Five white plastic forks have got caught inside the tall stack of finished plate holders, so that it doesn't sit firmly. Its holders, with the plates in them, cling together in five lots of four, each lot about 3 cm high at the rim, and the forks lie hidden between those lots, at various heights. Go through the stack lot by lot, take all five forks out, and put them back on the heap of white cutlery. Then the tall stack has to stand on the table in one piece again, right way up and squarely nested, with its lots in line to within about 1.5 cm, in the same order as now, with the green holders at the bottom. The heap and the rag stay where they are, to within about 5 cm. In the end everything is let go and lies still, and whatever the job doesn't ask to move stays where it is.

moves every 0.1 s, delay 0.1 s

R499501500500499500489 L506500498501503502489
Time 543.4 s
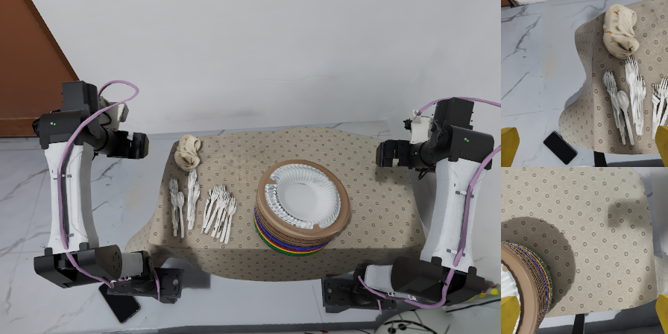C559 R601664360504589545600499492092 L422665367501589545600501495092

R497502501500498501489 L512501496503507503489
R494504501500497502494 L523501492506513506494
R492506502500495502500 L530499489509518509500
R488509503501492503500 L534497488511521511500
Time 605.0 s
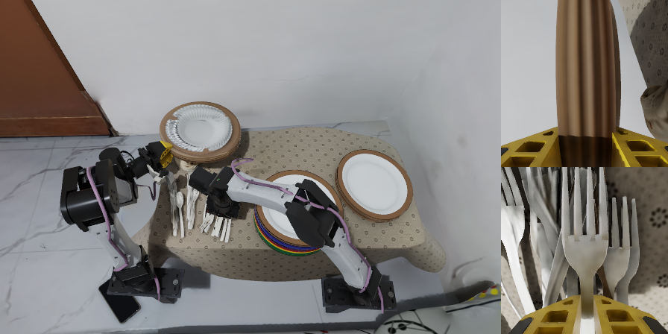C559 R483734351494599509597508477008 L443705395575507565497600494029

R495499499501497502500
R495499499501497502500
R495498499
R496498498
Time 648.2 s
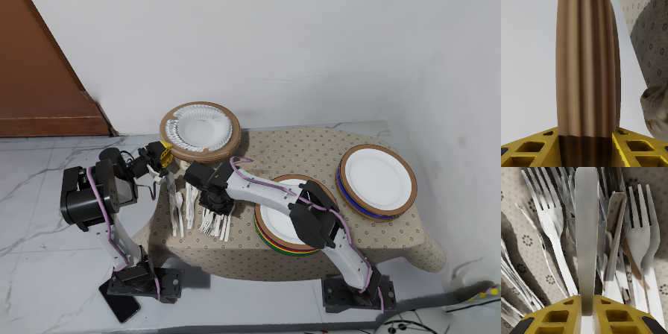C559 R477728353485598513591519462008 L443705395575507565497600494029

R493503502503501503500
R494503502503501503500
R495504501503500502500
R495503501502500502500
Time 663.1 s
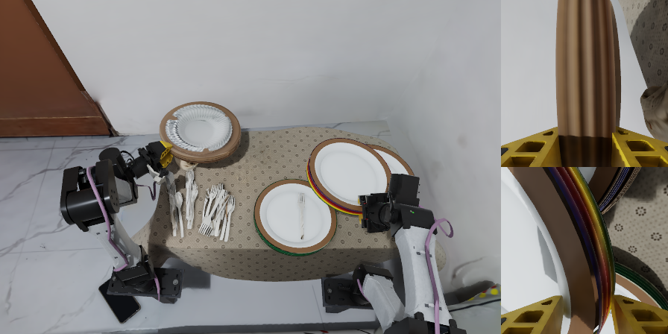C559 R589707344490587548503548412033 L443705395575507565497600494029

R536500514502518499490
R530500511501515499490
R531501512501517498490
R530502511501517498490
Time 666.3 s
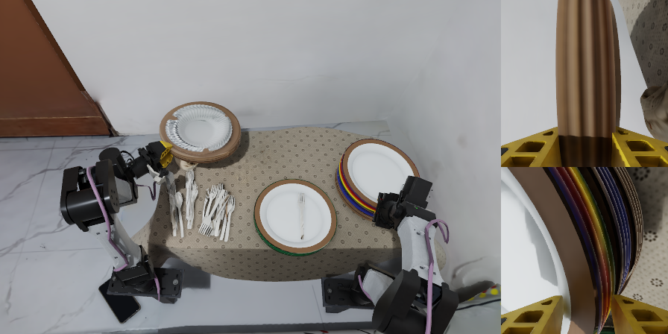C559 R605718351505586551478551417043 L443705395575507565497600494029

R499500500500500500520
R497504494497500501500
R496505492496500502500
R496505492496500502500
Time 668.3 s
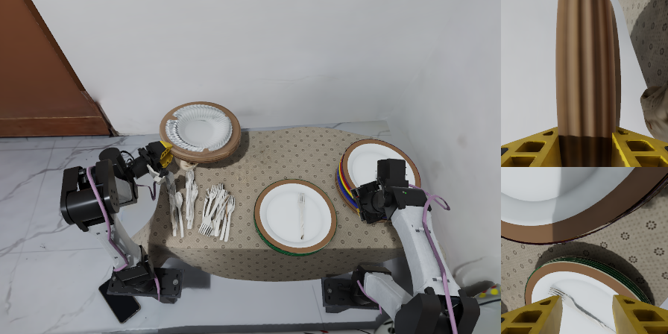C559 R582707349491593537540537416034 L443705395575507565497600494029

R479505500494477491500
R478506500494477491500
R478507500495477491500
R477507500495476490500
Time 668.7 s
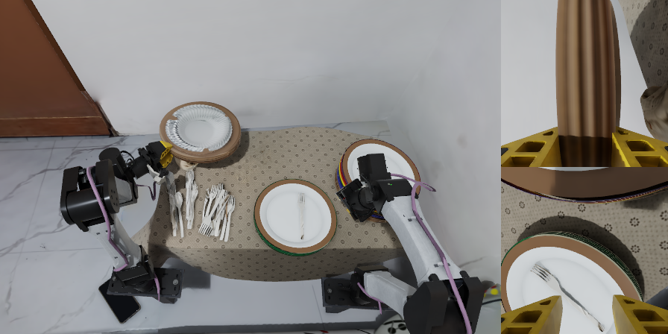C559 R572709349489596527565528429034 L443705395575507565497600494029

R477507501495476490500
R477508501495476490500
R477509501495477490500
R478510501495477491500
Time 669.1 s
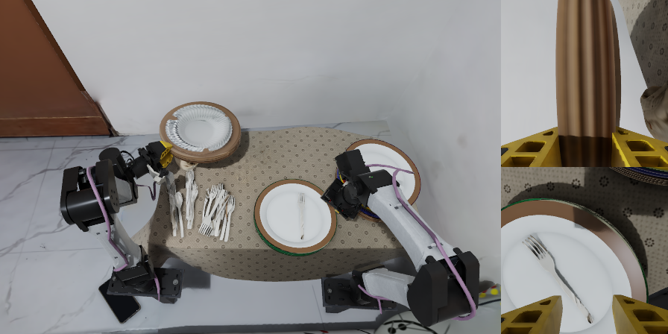C559 R564712349490597520581520445034 L443705395575507565497600494029

R478510501495477491500
R478510501495476491500
R479510501495477491500
R486507501496483492500
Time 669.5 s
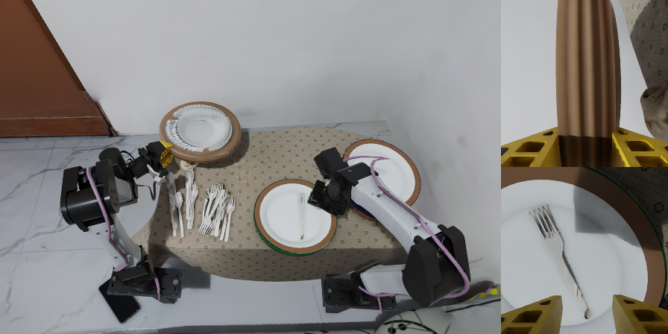C559 R555715349493599512594511468034 L443705395575507565497600494029

R489507500497486493500
R491506500497488494500
R491506499497488494500
R492506500497490494500
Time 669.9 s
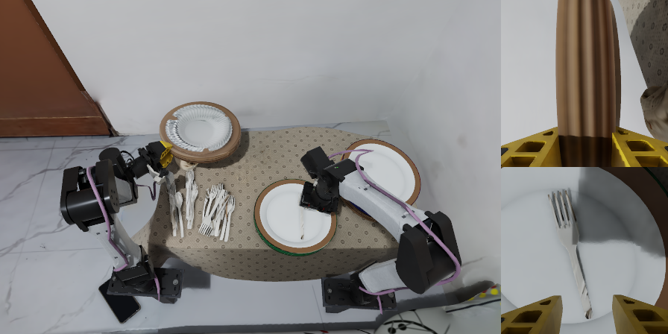C559 R551716350495599509598507480034 L443705395575507565497600494029

R495505500498491495500
R495505500497492495500
R495505500497492495500
R494506500497492495500
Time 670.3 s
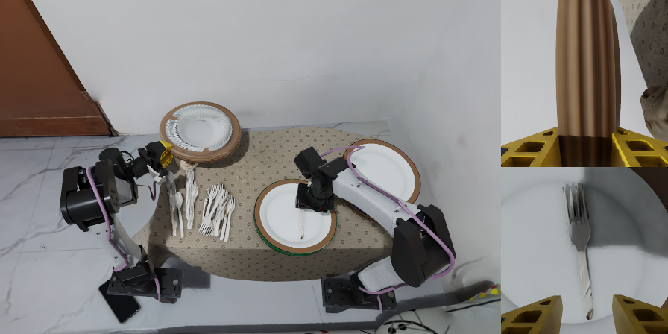C559 R548717350496600507599504488034 L443705395575507565497600494029

R496505499498494495500
R499504499498496496500
R501502500499498496500
R502502501499499497500
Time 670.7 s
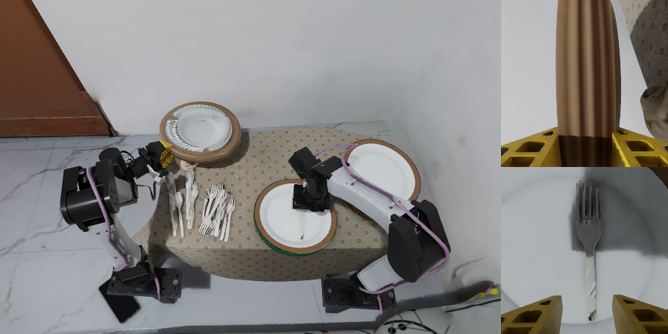C559 R547718350497600507600503492034 L443705395575507565497600494029

R502502500499499497500
R502503500498499497500
R502502500498500497500
R501502500
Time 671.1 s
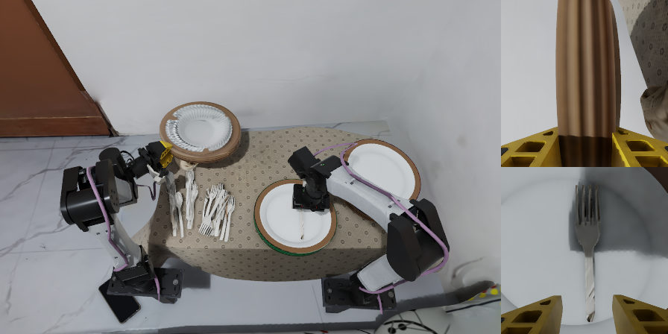C559 R547718350499600506600501493034 L443705395575507565497600494029

hold
hold
hold
hold
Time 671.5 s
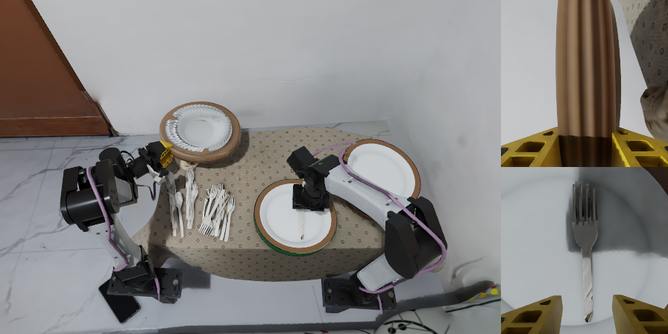C559 R548719350500600505600500493034 L443705395575507565497600494029

hold
R500512500
R500522500
R501524499
R501525499
R499522501
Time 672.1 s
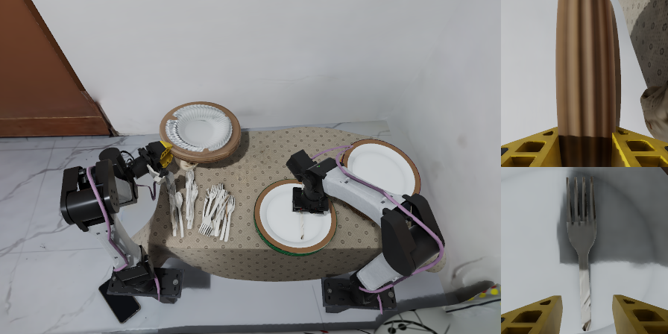C559 R548724349501600503600499493034 L443705395575507565497600494029

R499521502
R499520501
R499517501
R499513501
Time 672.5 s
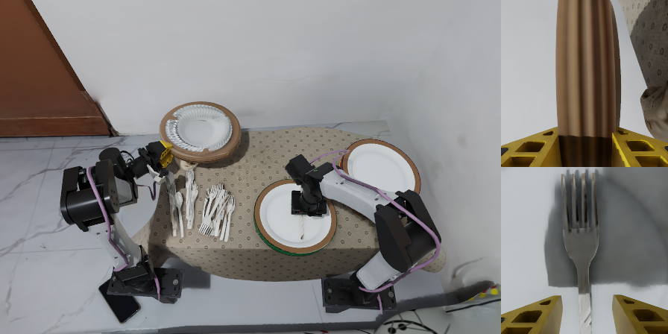C559 R548729349501600504600499493034 L443705395575507565497600494029

R500513500
R500513500
R501514499
R501513499
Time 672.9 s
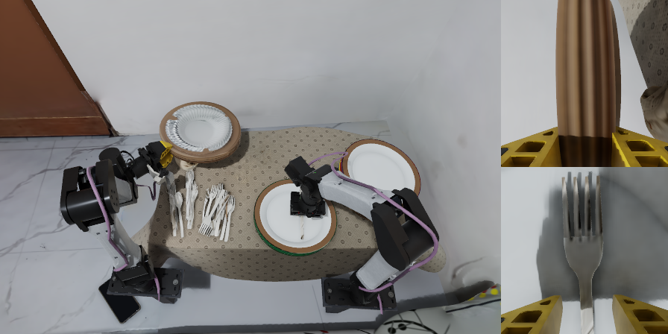C559 R548732350501600505600500493034 L443705395575507565497600494029

R501510498
R501507498
R501506498
R502506498
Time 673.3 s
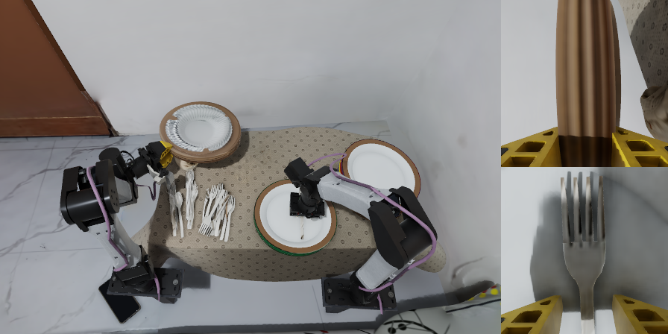C559 R547733350500600505600500493034 L443705395575507565497600494029

R502506497
R502506497
R502504497
R502504497
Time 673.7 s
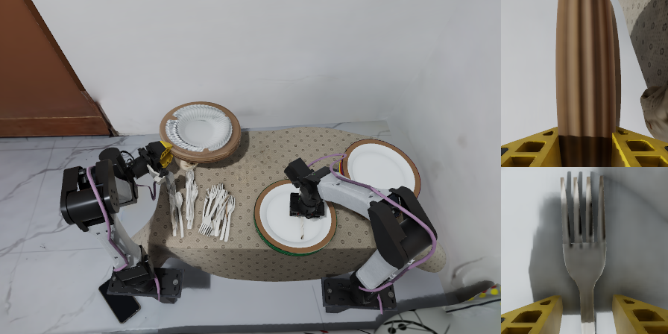C559 R547733350500600505600501493033 L443705395575507565497600494029

R502504498
R502504497
R502504497
R501504498
R502504498
R501504498
R502504497
R502504497
R502502498500500500494
R502500498500500500494
R503500498500500500489
R504501497500500499489
R504501497499500499489
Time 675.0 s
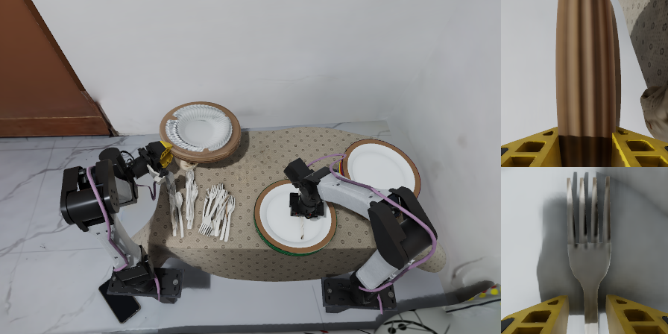C559 R547733350499600506600501493019 L443705395575507565497600494029

R504501497499500499489
R504501497499500499491
R504501497499500499493
R503500497499500499495
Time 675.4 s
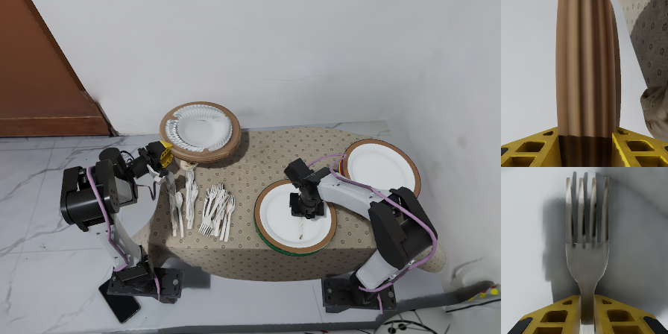C559 R547733350499600506600501493008 L443705395575507565497600494029

R503500498499500499495
R503500497499500499495
R503500498499500499495
R503499498500500500504
R503500498
R502500498
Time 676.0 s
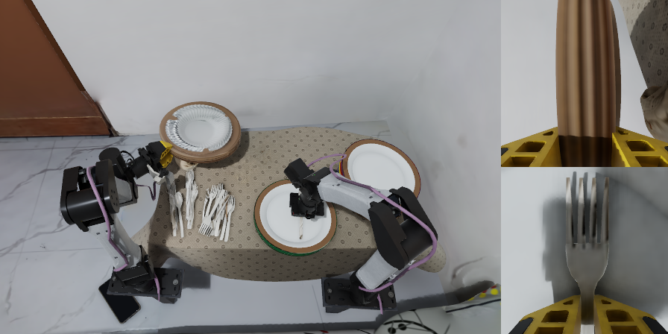C559 R547733350499600506600501493008 L443705395575507565497600494029

R502500497
R502500498
R502500498
R501500498
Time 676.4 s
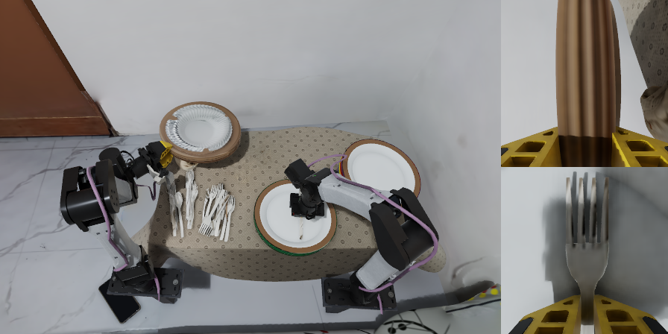C559 R547733350499600507600502493008 L443705395575507565497600494029

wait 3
R501488499
R501476499
R487460501500502500500
R468445508503504503500
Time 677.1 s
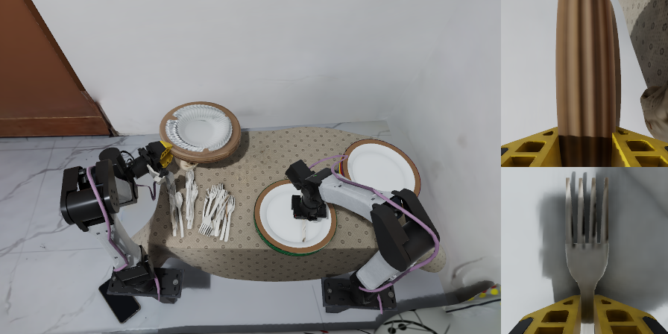C559 R549730347503600501600497494008 L443705395575507565497600494029

R453452512505506505500
R450468507504509505500
R454486503501511503500
R466495503499510501500
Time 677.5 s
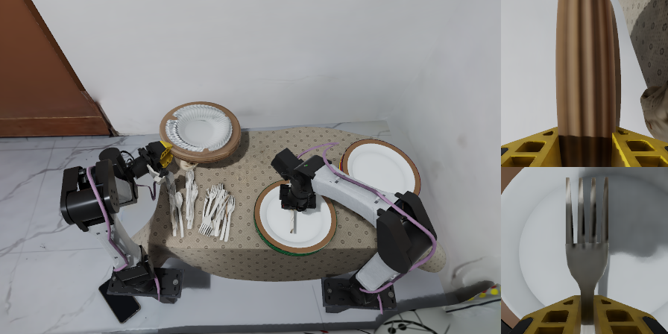C559 R535718349499600506600502492008 L443705395575507565497600494029

R462494507501511502500
R457491509503511504500
R448490509504511505500
R457492508503509505500
